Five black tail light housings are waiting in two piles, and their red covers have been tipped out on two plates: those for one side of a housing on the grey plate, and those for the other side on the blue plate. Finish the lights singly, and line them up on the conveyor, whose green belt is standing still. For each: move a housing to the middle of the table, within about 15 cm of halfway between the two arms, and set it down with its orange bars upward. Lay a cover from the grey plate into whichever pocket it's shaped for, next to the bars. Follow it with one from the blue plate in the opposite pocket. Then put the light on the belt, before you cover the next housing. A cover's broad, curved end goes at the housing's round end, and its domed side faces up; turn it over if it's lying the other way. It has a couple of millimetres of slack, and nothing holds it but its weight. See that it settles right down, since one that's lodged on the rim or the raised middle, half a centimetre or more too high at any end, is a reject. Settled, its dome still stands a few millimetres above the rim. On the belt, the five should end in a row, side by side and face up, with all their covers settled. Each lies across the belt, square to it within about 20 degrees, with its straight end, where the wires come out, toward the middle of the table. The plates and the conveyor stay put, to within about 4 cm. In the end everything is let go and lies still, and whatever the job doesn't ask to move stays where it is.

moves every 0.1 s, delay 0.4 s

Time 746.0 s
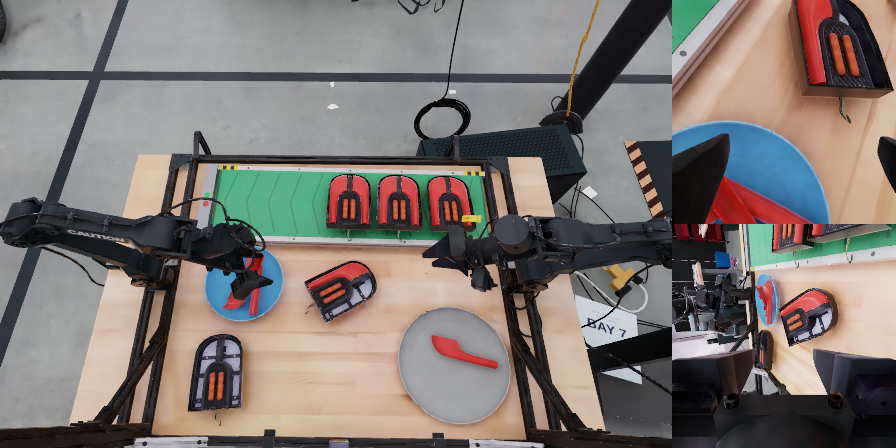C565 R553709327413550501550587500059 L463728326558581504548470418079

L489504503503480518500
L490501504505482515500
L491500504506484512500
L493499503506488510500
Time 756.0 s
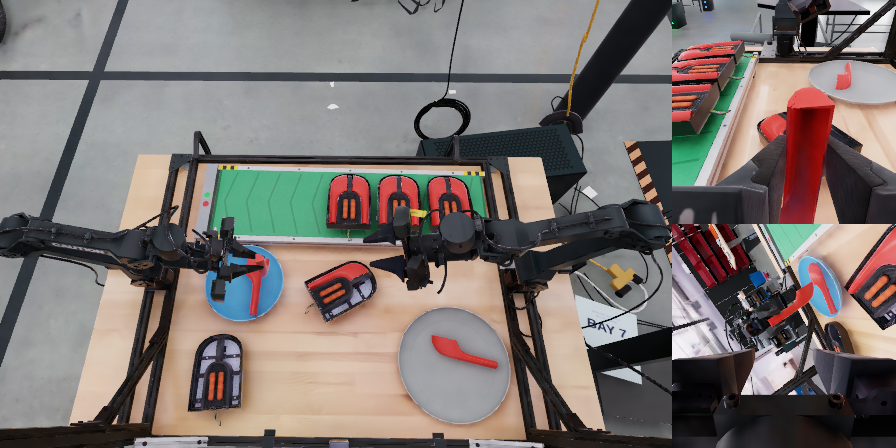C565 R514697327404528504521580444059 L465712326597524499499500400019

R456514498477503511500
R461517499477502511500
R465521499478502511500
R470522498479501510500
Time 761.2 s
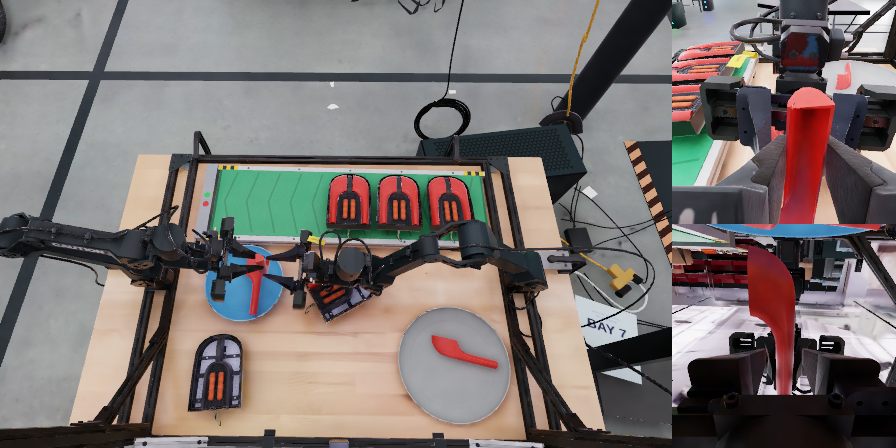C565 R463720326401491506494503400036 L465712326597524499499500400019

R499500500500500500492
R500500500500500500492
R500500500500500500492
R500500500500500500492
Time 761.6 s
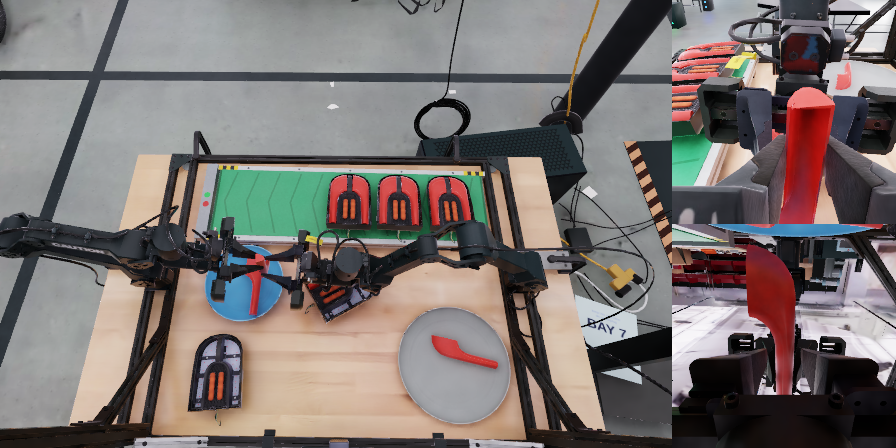C565 R462720326401491506494503400032 L465712326597524499499500400019

R500500500500500500492
R500500500500500500492
R500500500500500500492
R500500500500500500495
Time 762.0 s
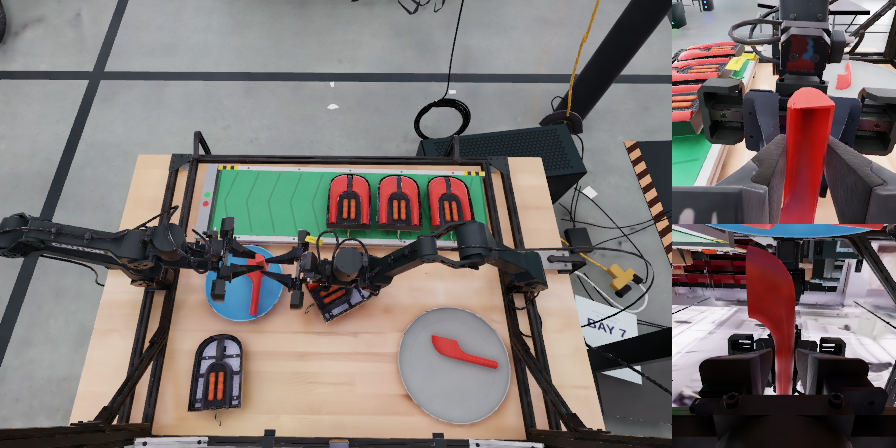C565 R462720326401491506494503400021 L465712326597524499499500400019

R500500500500500500495
R500500500500500500506
hold
hold
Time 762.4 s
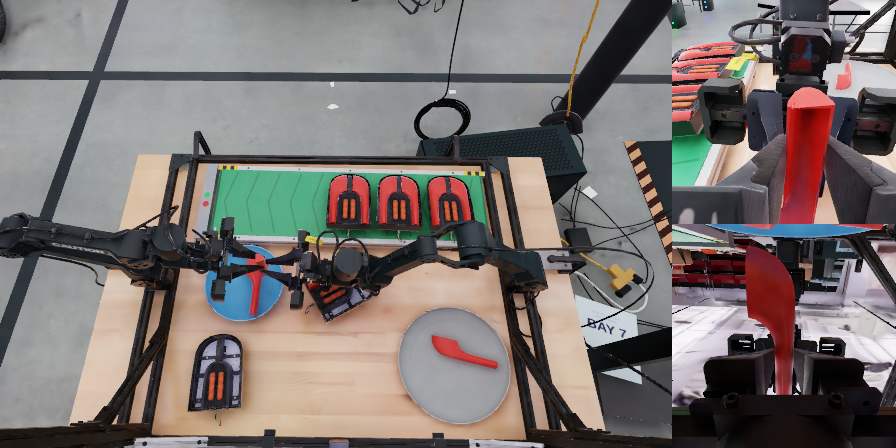C565 R462720326401491506494503400018 L465712326597524499499500400019

hold
L500500499500500500540
L499500499500500500540
L499499501500500500540
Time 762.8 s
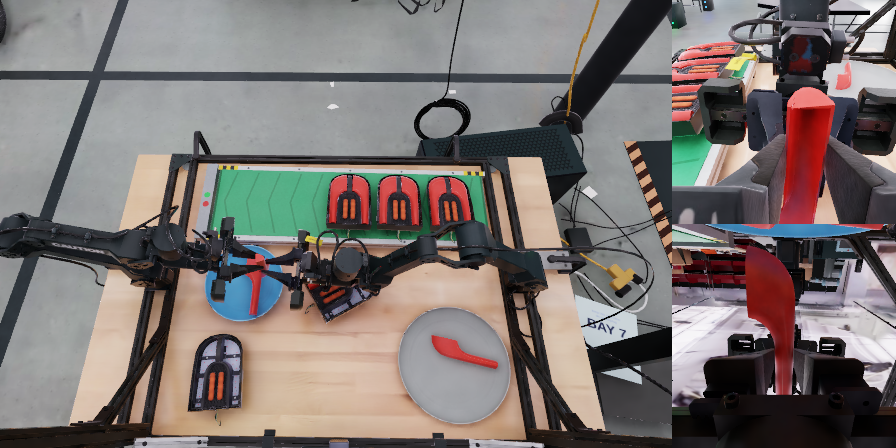C565 R462720326401491506494503400018 L465712326597524499499500400019

L500500501500500500530
L500500500500500500518
L500500499500500500507
hold
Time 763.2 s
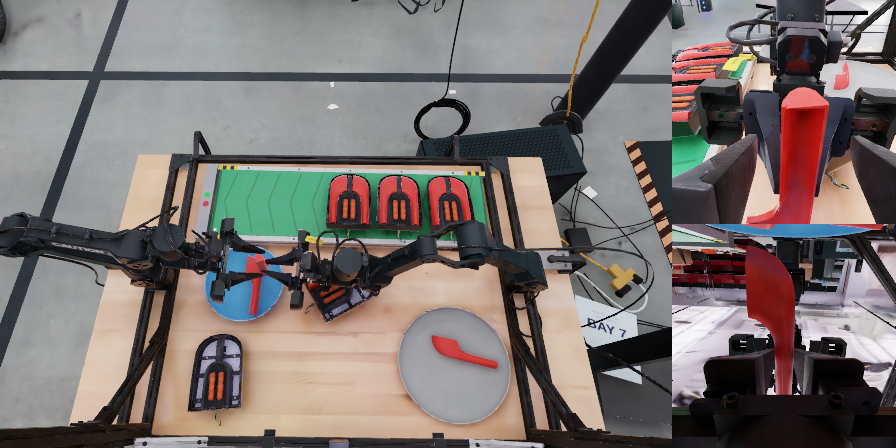C565 R462720326401491506494503400019 L464712326597524499499500400061

hold
hold
R506502500
R512503500
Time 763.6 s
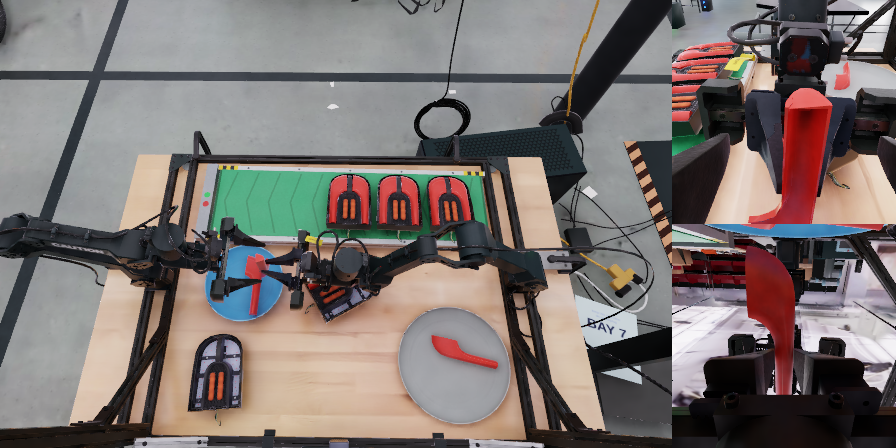C565 R462720326401491506494503400019 L464712326597524499499500400079

R522507500
R529509499
R523500498501499496500
R513492497502498492500
R511489496503496487500
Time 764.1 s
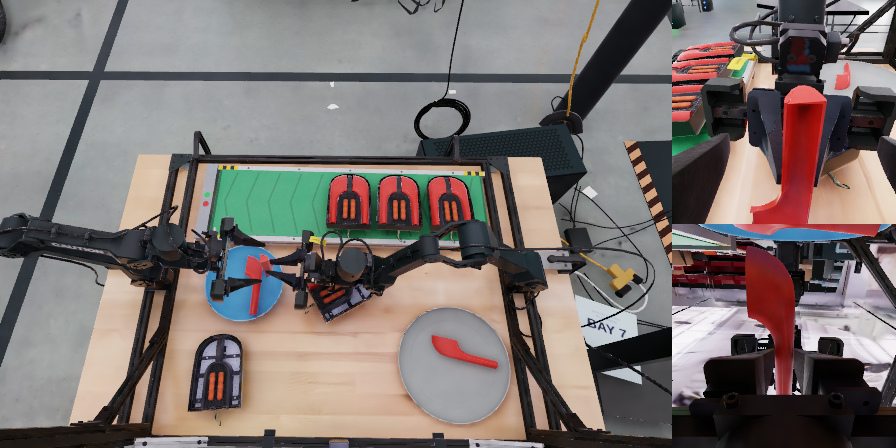C565 R467721326401491506494503400019 L464712326597524499499500400079

R514495494504495483500
R515496493504494482500
R515498494504495482500
R515499495504495483500
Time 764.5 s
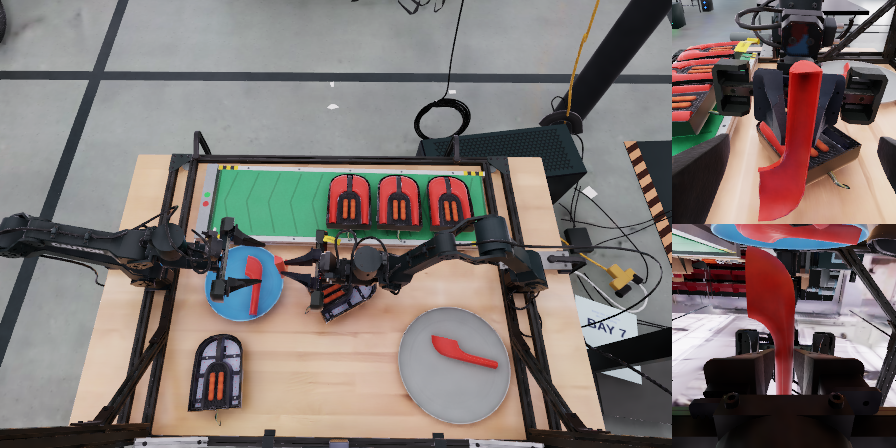C565 R474719325400501503497505400019 L464712326597524499499500400079

R515499494504495483500
R515501494504495483500
R515501493504495483500
R515502493504494482500
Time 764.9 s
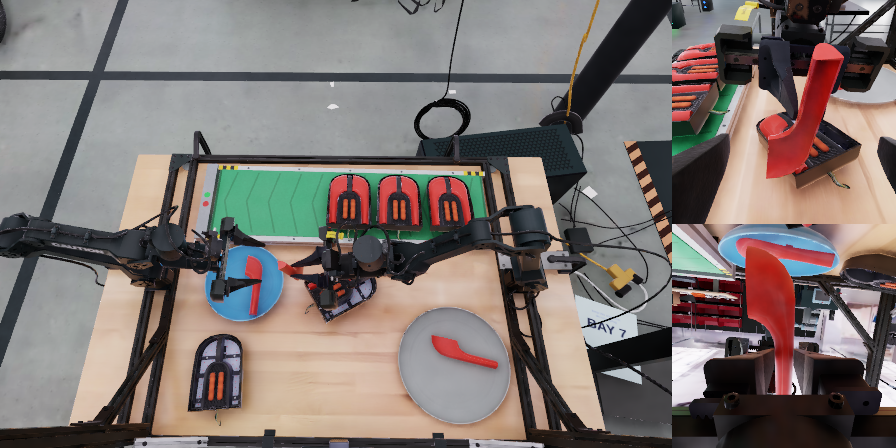C565 R480718322404526496507510401019 L464712326597524499499500400079

R515502494504494482500
R516503494504495482500
R516504495504495482500
R516505494504495482500
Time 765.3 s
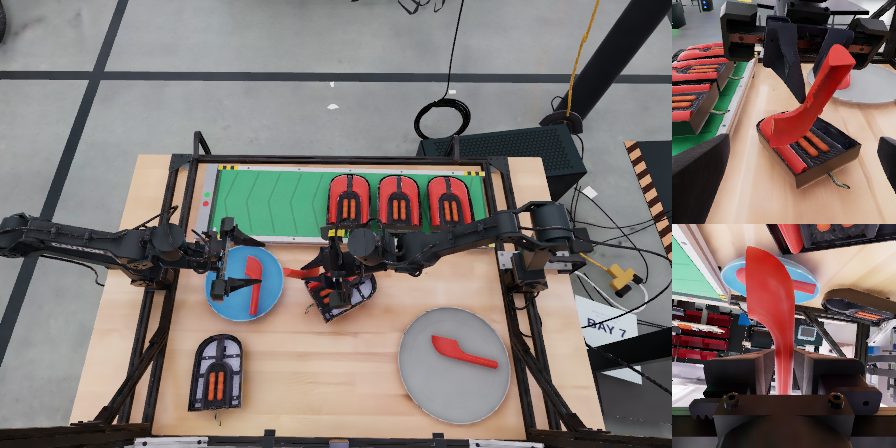C565 R486718320413549491517513402018 L464712326597524499499500400079

R516506494504494482500
R516507494504494482500
R516507494504494482500
R516509494504495482500
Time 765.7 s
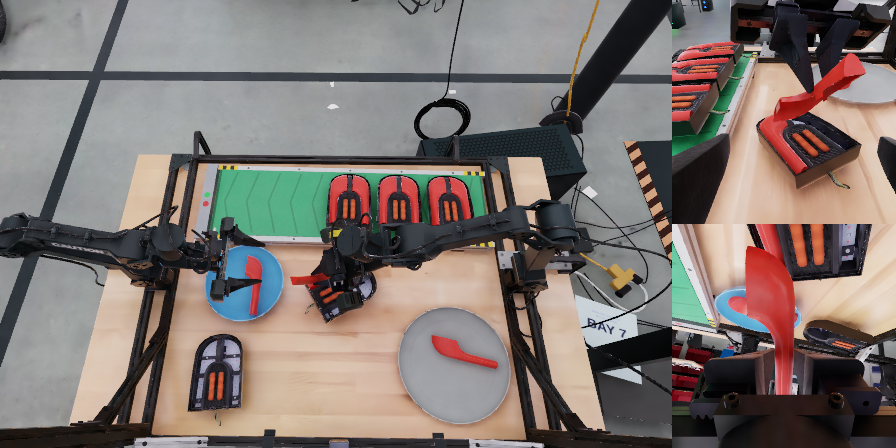C565 R493720318429570488527512405018 L464712326597524499499500400079

R516510493504495482500
R517512494504495482500
R517513495504494482500
R516517495504494482500
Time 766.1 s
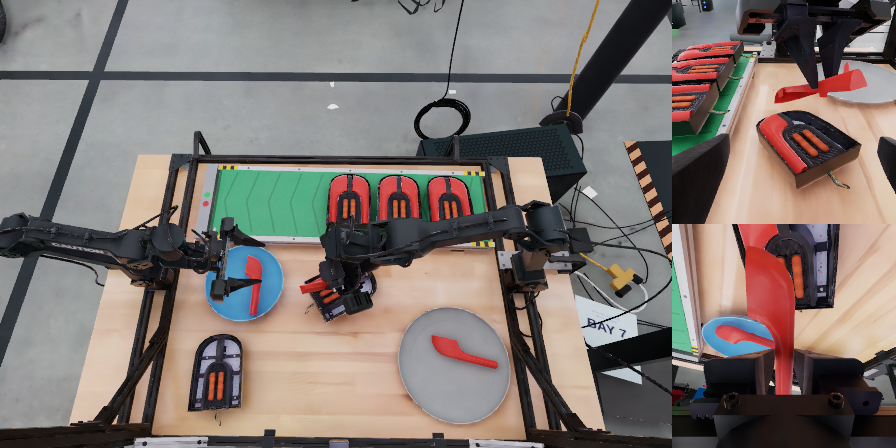C565 R500722316450586488537509408018 L464712326597524499499500400079

R515520495504495483500
R510513496503497489500
R505512497502498494500
R503513499501499496500
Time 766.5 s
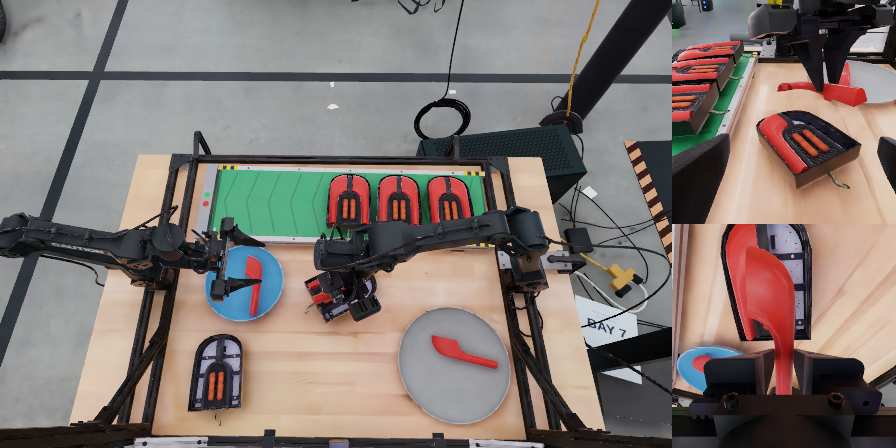C565 R507727313474596489546503411018 L464712326597524499499500400079

R503516500501499496500
R502512499500499497500
R502509500501499498500
R501507500501499498500
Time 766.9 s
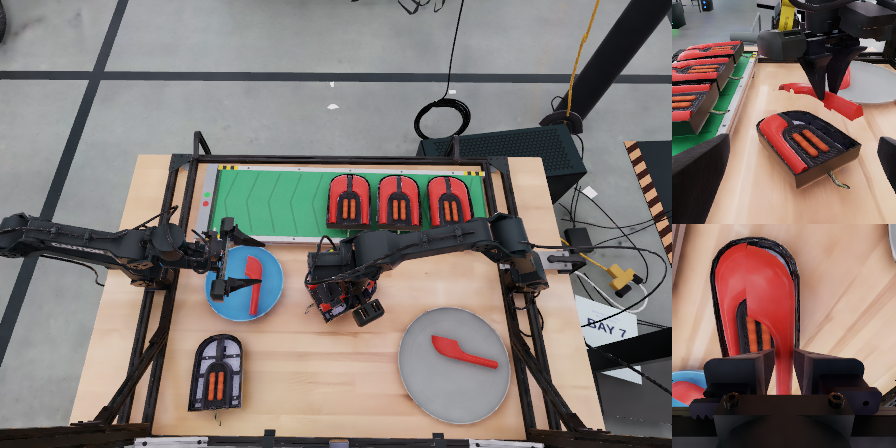C565 R510733312486599492549500413018 L464712326597524499499500400079

R501507500
R501506499
R501505499500500499500
R501505500500499498500
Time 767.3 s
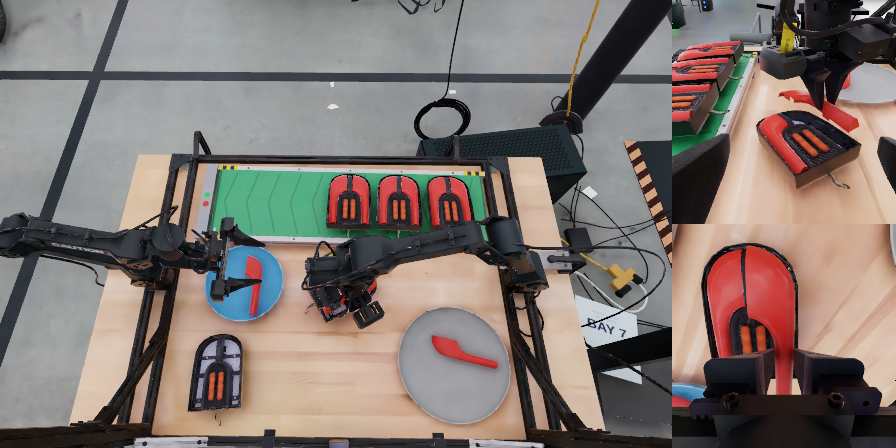C565 R511737312490599492550498414018 L464712326597524499499500400079

R500504499
R501503500
hold
hold
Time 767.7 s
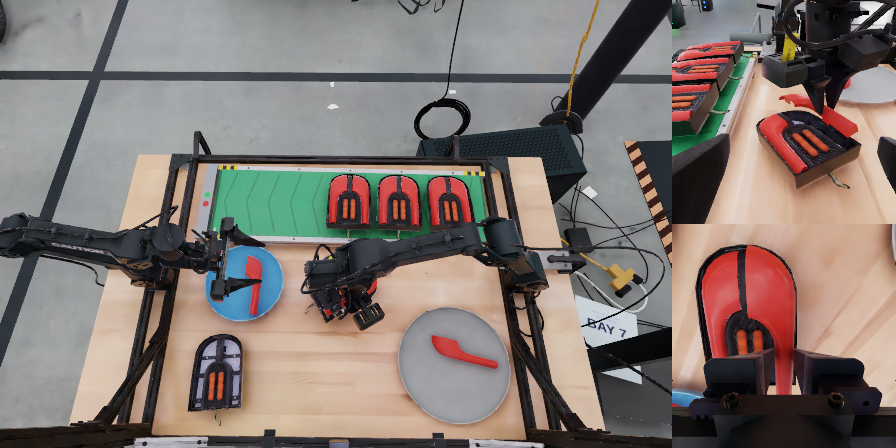C565 R511739312492599493551498414018 L464712326597524499499500400079

hold
hold
R500504500
R500508501500499502500
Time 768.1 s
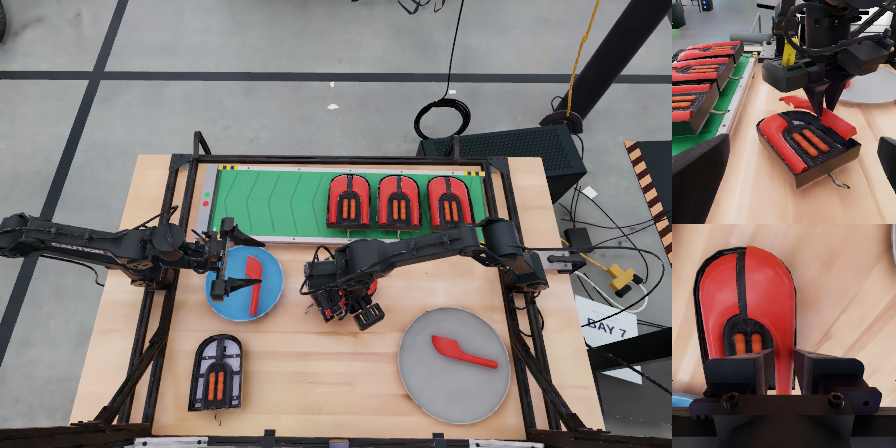C565 R512740312492599493551498414018 L464712326597524499499500400079

R500508500
R500507500
R499505500
R499505501
R499505500
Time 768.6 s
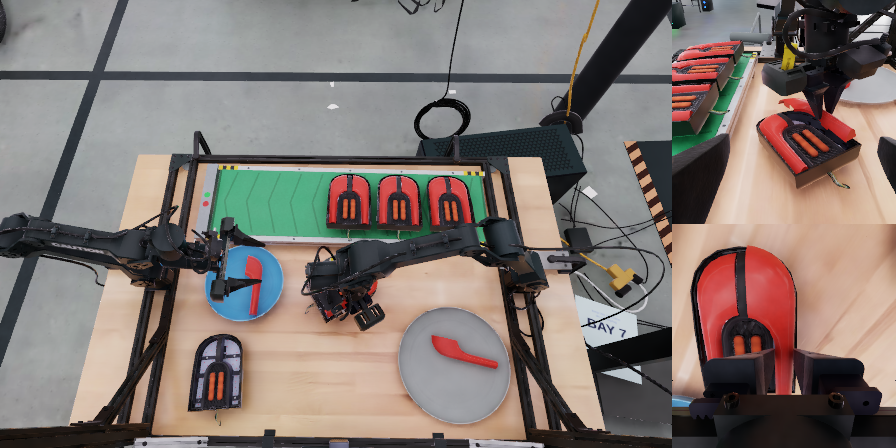C565 R512742312491599493552498415018 L464712326597524499499500400079

R499505500
R499505499
R498504499
R497503499
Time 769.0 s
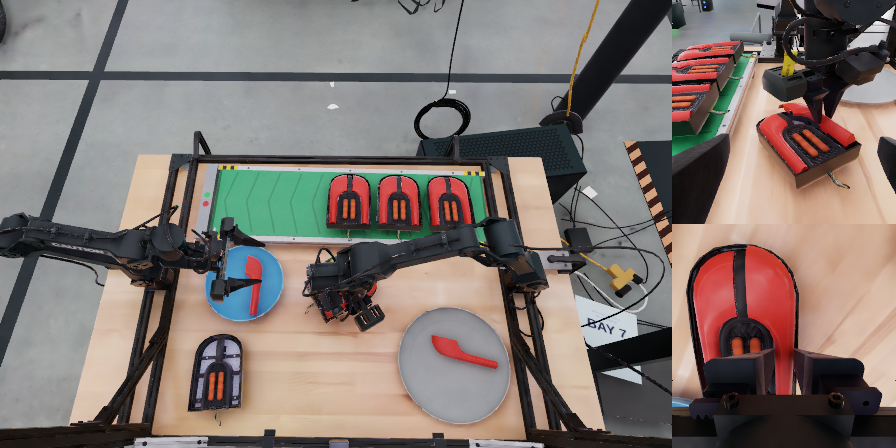C565 R512744312491599493552498415018 L464712326597524499499500400079

R497501498
R497500499
R499500500
R500500500500501500514
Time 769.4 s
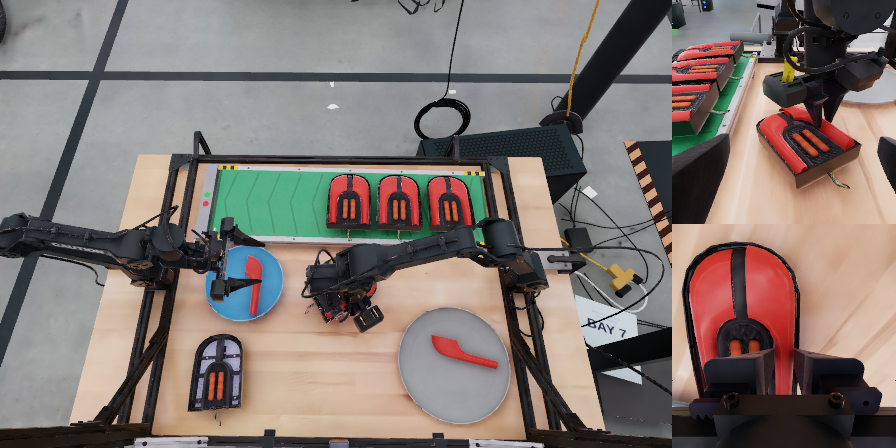C565 R511746312491599493552498415018 L464712326597524499499500400079

R500500499500500500508
hold
hold
hold
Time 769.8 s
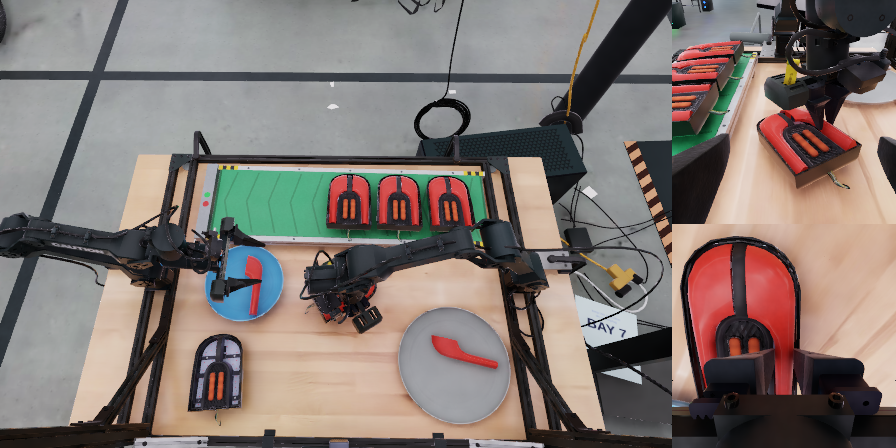C565 R510746311491599493552498415022 L464712326597524499499500400079

hold
hold
R500495500
R500490500
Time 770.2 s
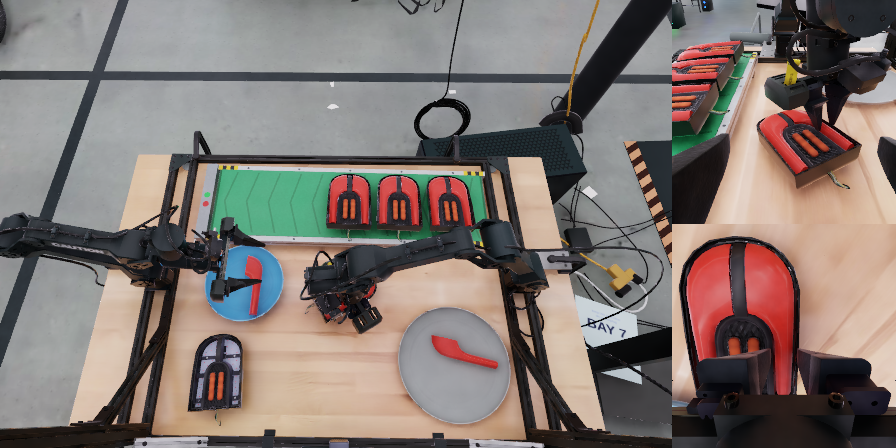C565 R510746311491599493552498415026 L464712326597524499499500400079

R500487500
R500487500
R501477500500500500534
R501467501500500500534
R501477501500500501522
R500491500
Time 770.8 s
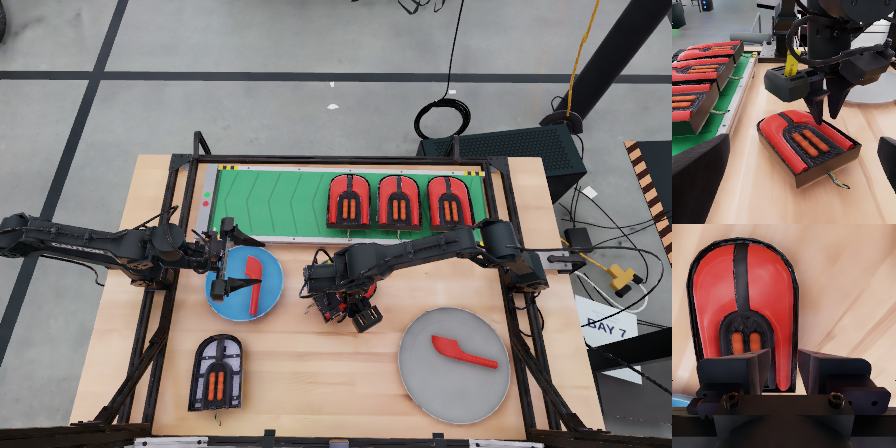C565 R510742311491599493552498415026 L464712326597524499499500400079

hold
hold
hold
hold
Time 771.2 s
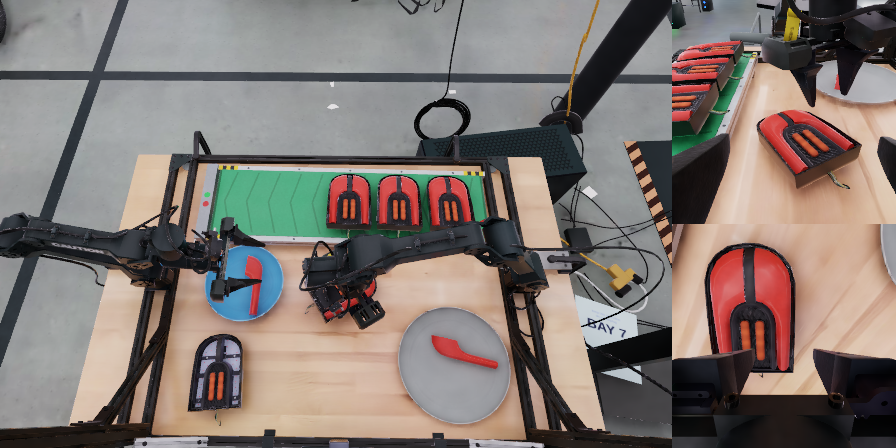C565 R510733311490599492552498414060 L464712326597524499499500400079

hold
R501500498500499500500
R505500494501495500500
R510500487502489499500
R515500480502483499500
R521500475503478499500
R526501471504474499500
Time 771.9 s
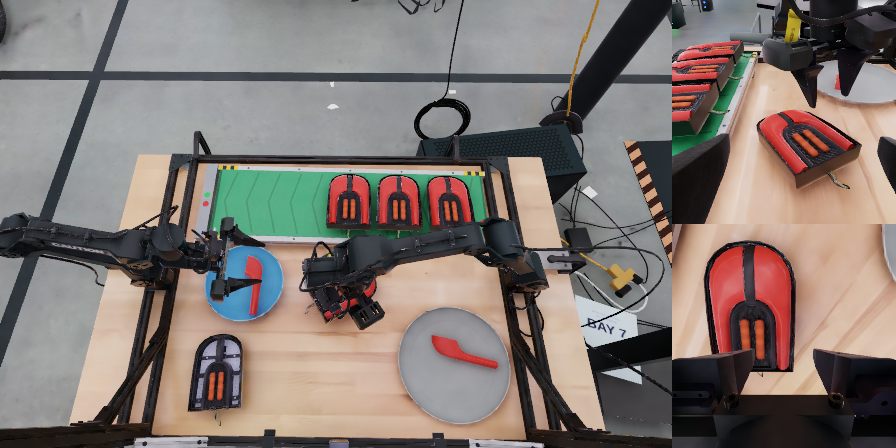C565 R511733310491599493554499416060 L464712326597524499499500400079

R530501469504470499500
R535501469504467499500
R539502469505464499500
R543504470505461499500
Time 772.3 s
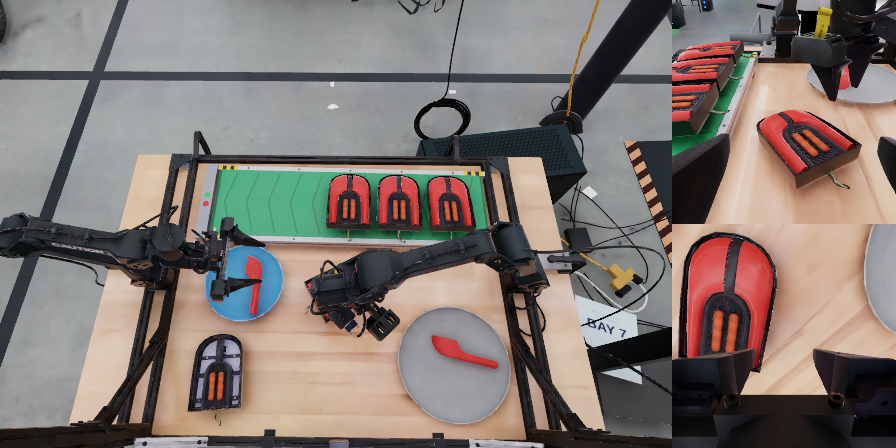C565 R519733301494600494576500435060 L464712326597524499499500400079

R546504472504459499500
R548504475504459499500
R549505479504459498500
R549505483505458498500
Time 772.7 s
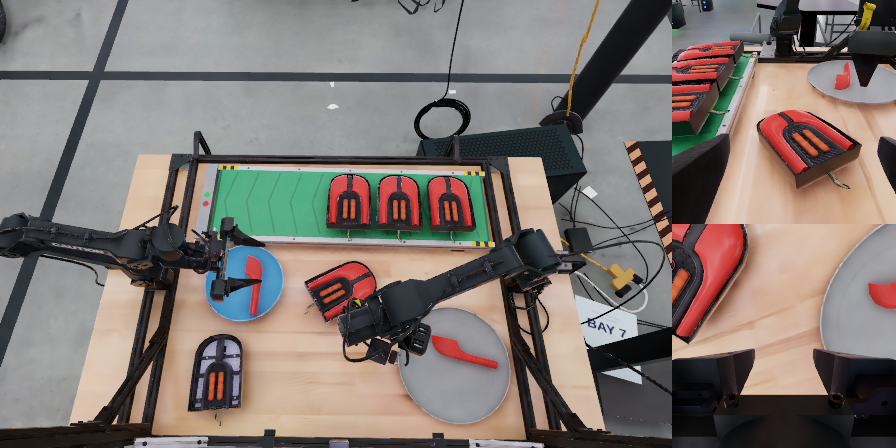C565 R534733289498600497598501479060 L464712326597524499499500400079

R549506487504459498500
R548507491504460498500
R545507495503462498500
R540507498503465498500
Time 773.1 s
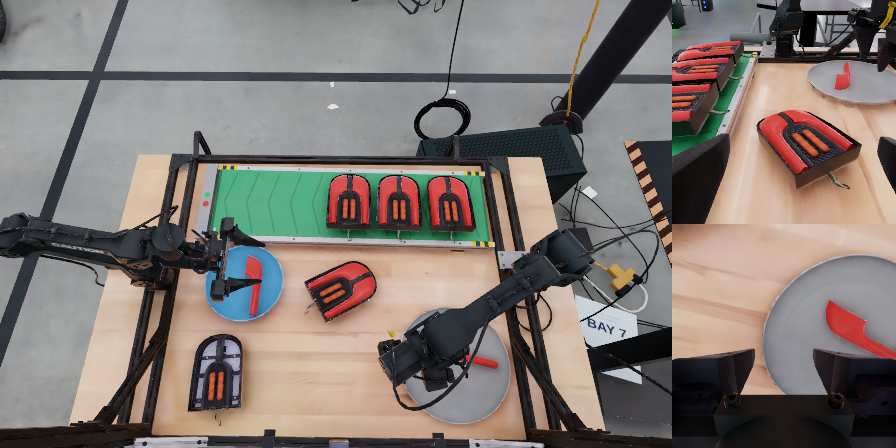C565 R553735280502600501593498536060 L464712326597524499499500400079

R536507500503468498500
R532507502503471498500
R527506504502475499500
R521505504502480499500
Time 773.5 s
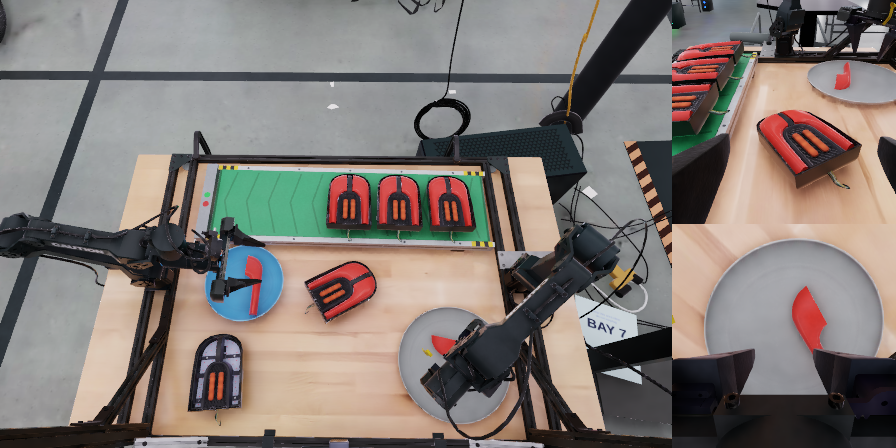C565 R571737277503600506562493578060 L464712326597524499499500400079

R515503503501486499500
R509502502501492499500
R503501501500497500500
hold
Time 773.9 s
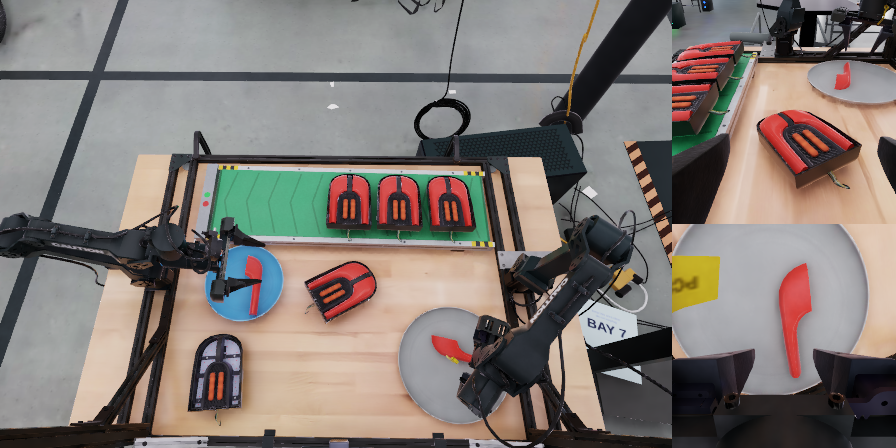C565 R582739278503599510530489595060 L464712326597524499499500400079

hold
hold
hold
L501500500
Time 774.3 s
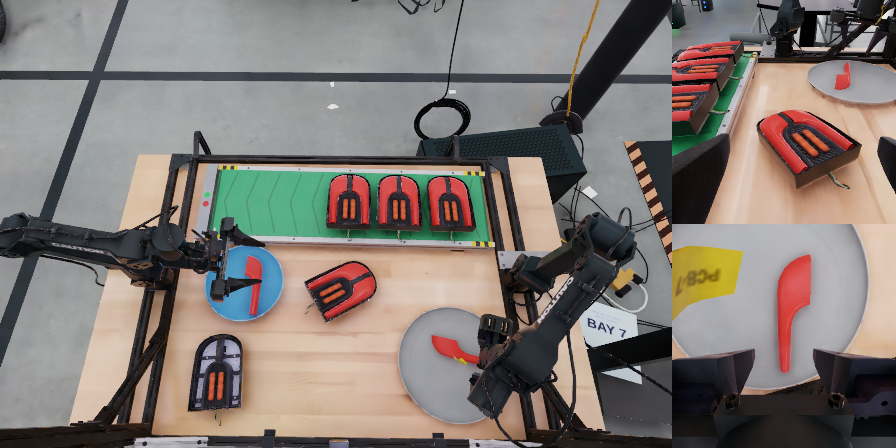C565 R584739279503599511524489597060 L464712326597524499499500400079

L504501500504500502500
L508502500509499504500
L512505500513499506500
L516508500516499508500
L519510499520499509500
L522513497523500511500
L524516496526501512500
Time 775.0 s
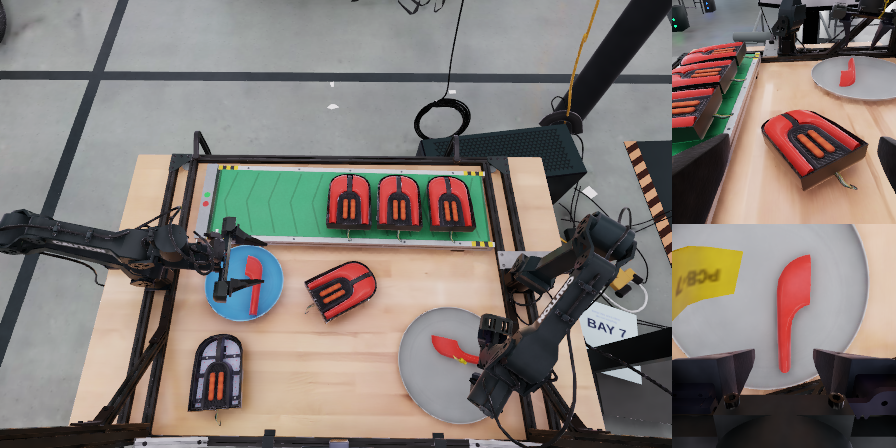C565 R584739279503599511524489596060 L467713326596528502499510401079

L525519494527502513500
L525522491529503514500
L525525489530503514500
L523528487530504514500
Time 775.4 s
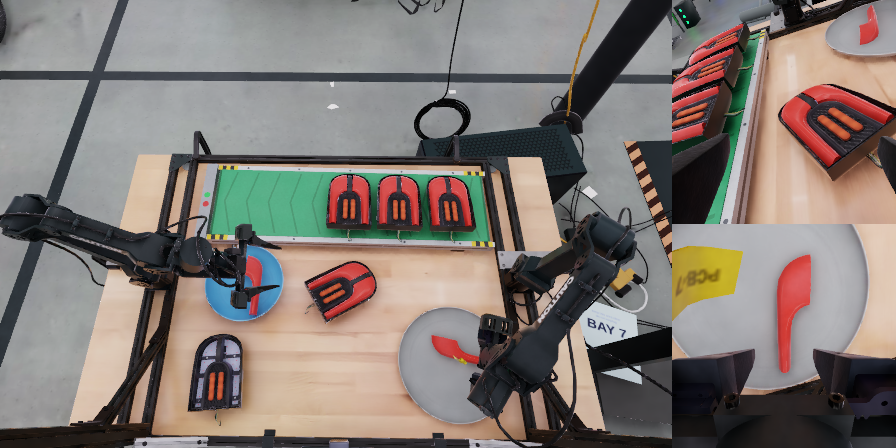C565 R584739279503599511524489597060 L475719325591541512494540408079

L520529486529505513500
L517529485528505513500
L514528486526505512500
L510525487522505510500
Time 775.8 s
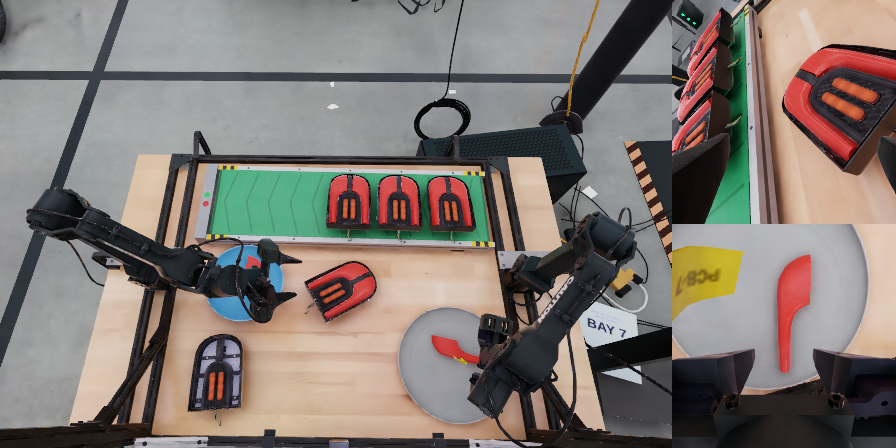C565 R584739279503599511524489596060 L485729320583550526479571433079

L507521489518504508500
L505516492514503506500
L503510495508501504500
L501504499503500502500
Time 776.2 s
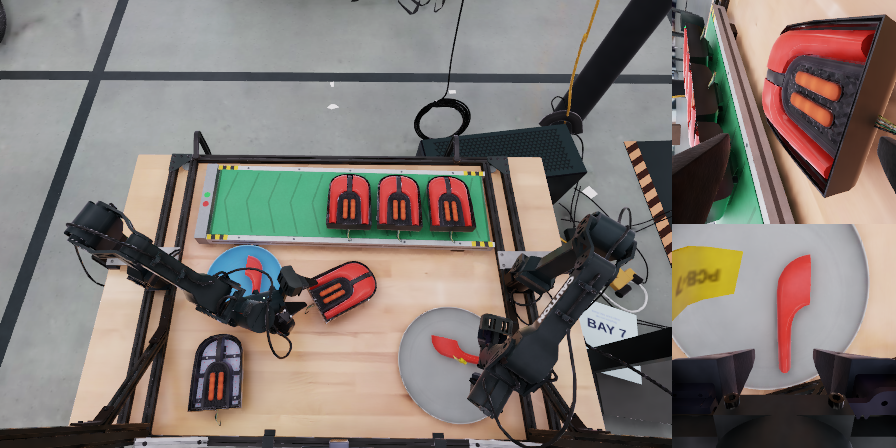C565 R584739279503599511524489596060 L490740315577551538461585464079

L501501499
hold
hold
hold
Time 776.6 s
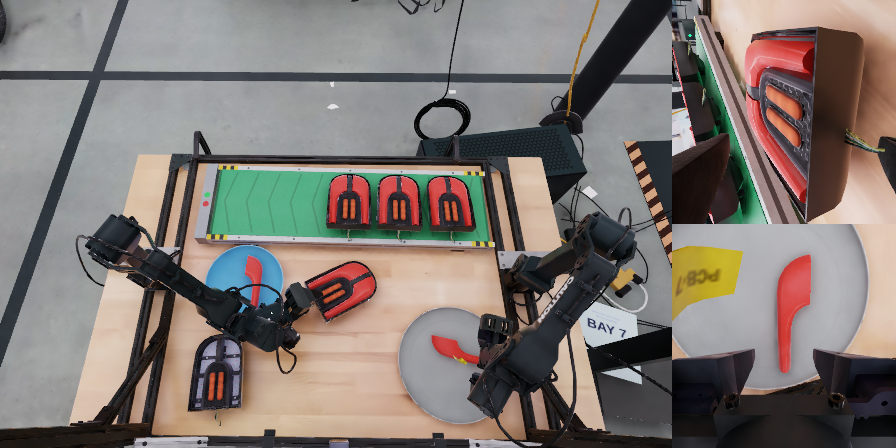C565 R584739279503599511524489597060 L492744313575551542455586476079

hold
L504504502
L508508504499499499500
L509511505
L508507505
L507502504
L507500504
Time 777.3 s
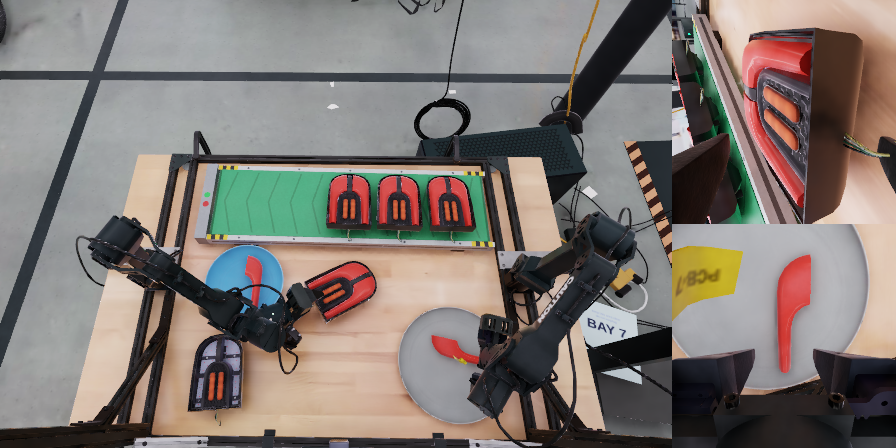C565 R584739279503599511524489597060 L493746314575550543456586475079

L507500503
L506500504
L506500504
L504501502500500499460
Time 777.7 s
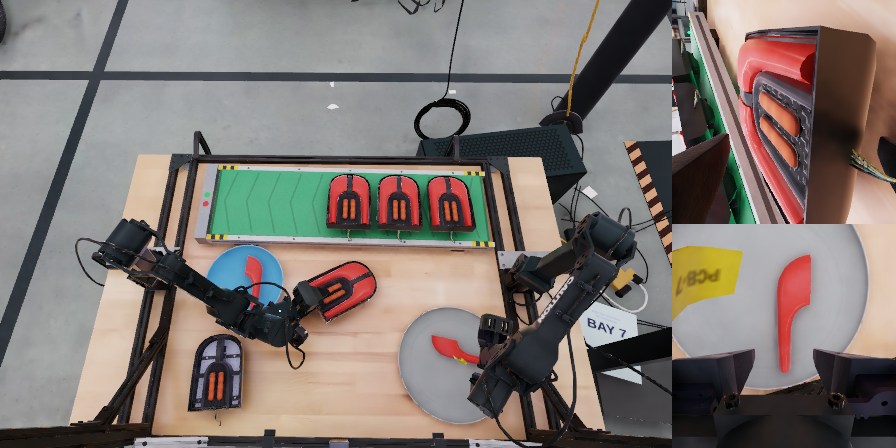C565 R584739279503599511524489597060 L496747315575550543456586475079

L501501501500500499460
L500500500500500500460
L499501500500500501460
L500500500500500500461
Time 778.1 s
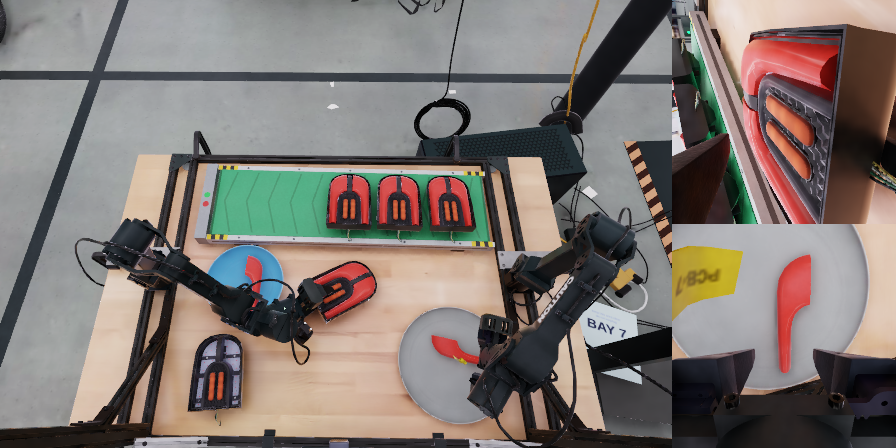C565 R584739279503599511524489597060 L498748316575550543456586475067

L500500500500500500461
L500500500500500500461
L500495500501500499490
L500492500501500497490
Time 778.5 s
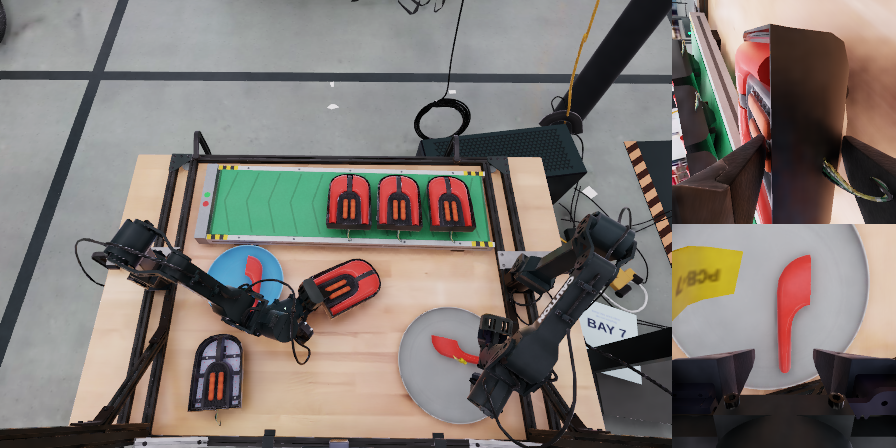C565 R584739279503599511524489597060 L498748316575550542457587475040

L500490500502500496490
L500490500502500496490
L500480501502500497490
L500470501
L500465501501500498490
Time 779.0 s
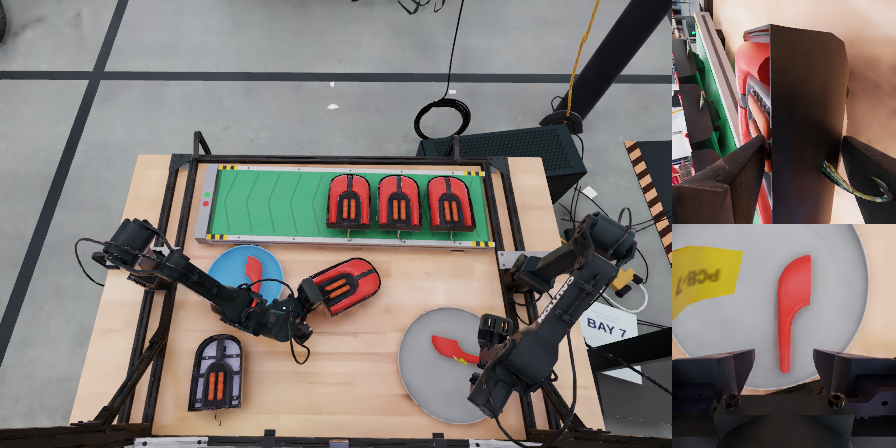C565 R584739279503599511524489597060 L498746316577547543459588476040

L500465501501499497490
L500465500501500497490
L500465500501500497490
L500479500
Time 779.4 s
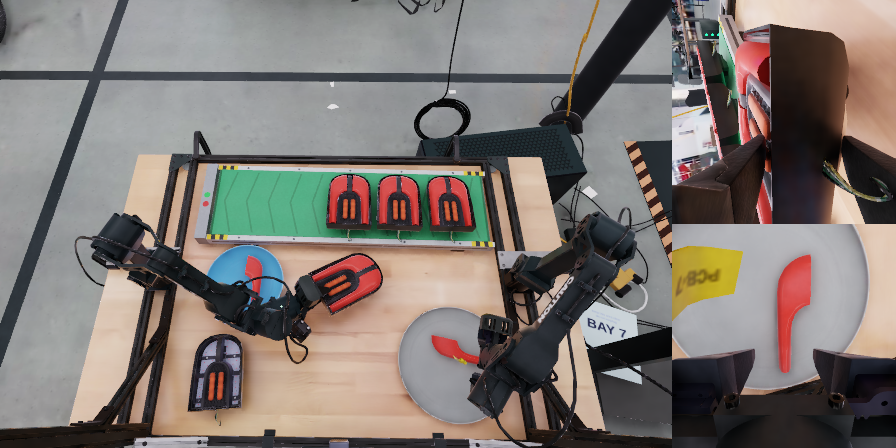C565 R584739279503599511524489597060 L498736316578544544462590478040

L500492500
hold
hold
hold
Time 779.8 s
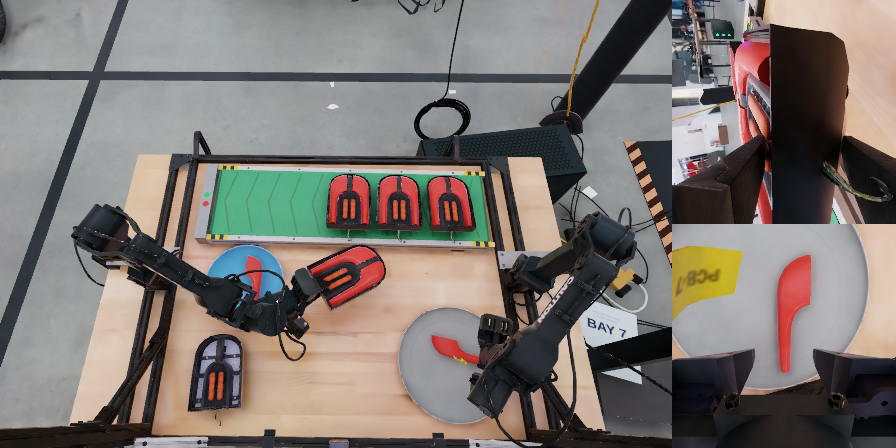C565 R584739279503599511524489597060 L499724316580541545465591479040

L498499505500496500490
L496500511500493500490
L495500515500491500490
L495500515500491500490
L497500510500494500490
L497500511500494500490
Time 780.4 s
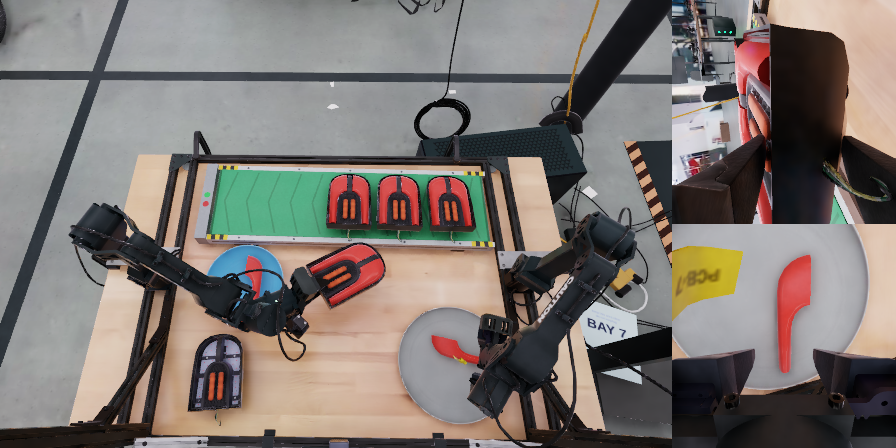C565 R584739279503599511524489597060 L498724318578541548466591478040

L496500513500492500490
L494500515500491500490
L495500515500491500490
L497500510500494500490
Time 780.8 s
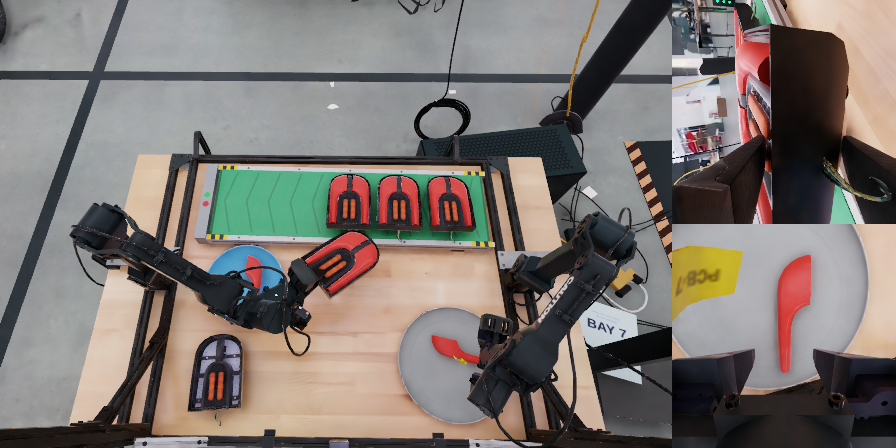C565 R584739279503599511524489597060 L496724323573541555468591475040

L497500510500494500490
L495500512500493500490
L494500515499491500490
L495500514499491500490
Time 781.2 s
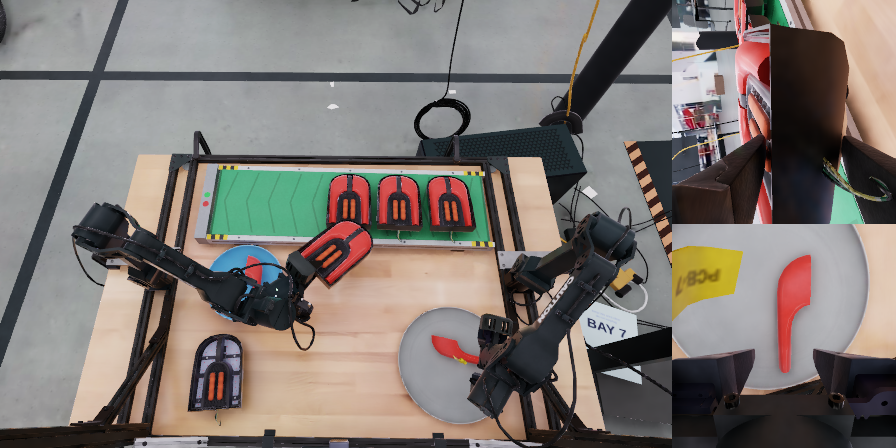C565 R584739279503599511524489597060 L494724329566541563471591471040

L497500510500493500490
L496500510501494500490
L495500513500493500490
L494501515500491500490
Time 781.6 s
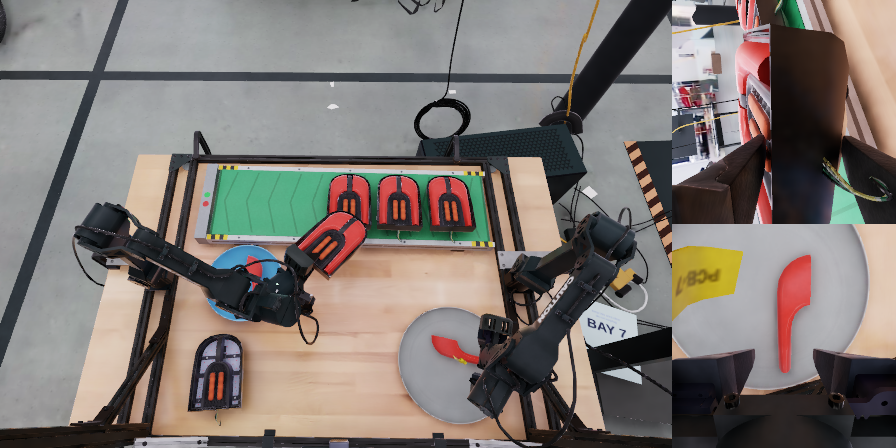C565 R584739279503599511524489597060 L492724334559542570474591467040

L495500515500490500490
L497500510500494500490
L497500510500494500490
L495501513500492500490
